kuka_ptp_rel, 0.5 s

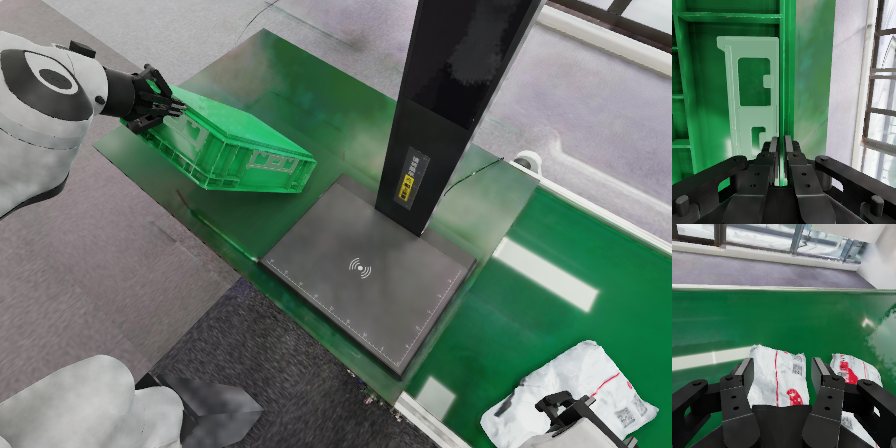R joints 33 -29 -45 -154 -120 147 55, 502 -371 299, 75 -44 -50, -36 -90 26, 52. L joints 72 -22 -34 -136 -60 138 -58, 488 525 381, 67 -2 -75, 75 -1 67, 5. Camera 278 -47 878, 36 29 -89, 62 -78 0

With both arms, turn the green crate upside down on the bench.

R: GRIP(51.6)
L: PTP_REL {A1 -4.55, A2 -5.09, A3 9.43, A4 -12.37, A5 -16.40, A6 -1.45, A7 20.26}
L: GRIP(0.1)
